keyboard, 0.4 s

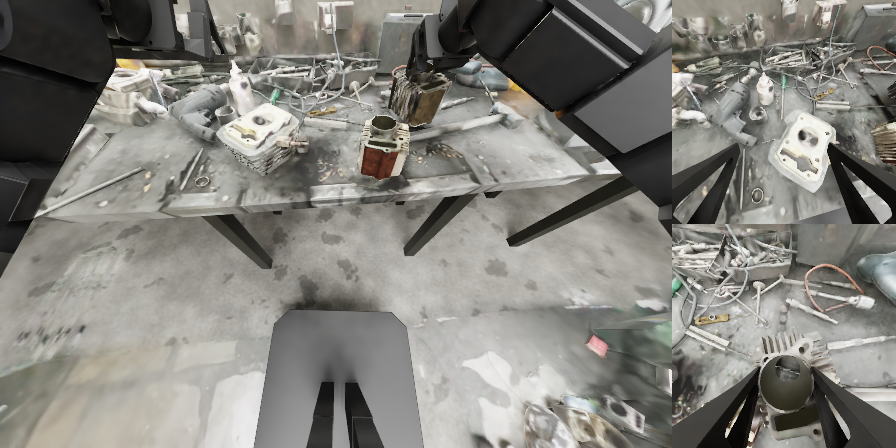R 191 190 505, -16 78 61, 97 2 23, 56. L -226 123 382, 9 65 75, 99 -1 -11, 99. Base. Camera 333, 0 87 50, 100 -1 0

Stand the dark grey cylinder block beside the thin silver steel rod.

R> a41 f11 w28 x41 B 0 0 0.1
